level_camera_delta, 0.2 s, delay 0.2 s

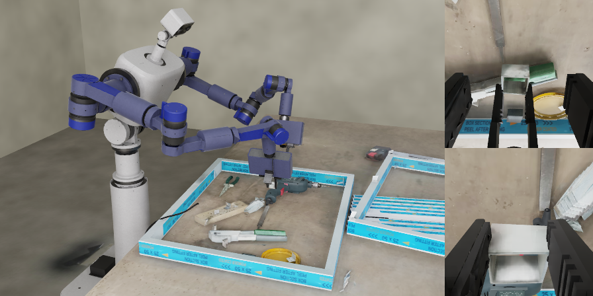R 180 717 1577, 12 93 36, -94 -1 33, 23. L 213 652 1658, -12 93 -36, 95 0 -32, 40. Base. Camera 871, 0 34 94, 100 0 0

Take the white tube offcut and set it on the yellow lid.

R503560364501549500494 L500500500500500500501 B500500502
